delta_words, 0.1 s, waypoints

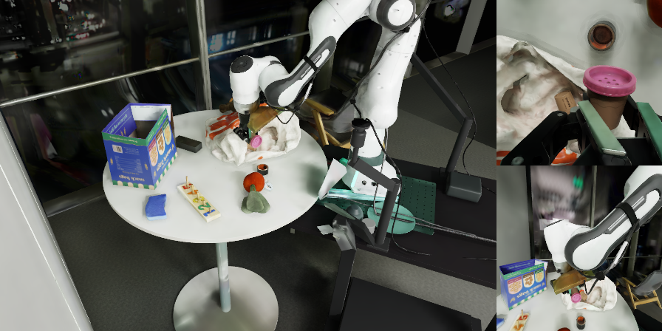R 6 716 1194, 8 94 32, -74 27 -61, 38. Camera 873, 0 58 82, 100 1 0

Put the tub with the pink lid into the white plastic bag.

R right 27 up 6 away 18 tipaway 3 cw 3 tipleft 1 close 38
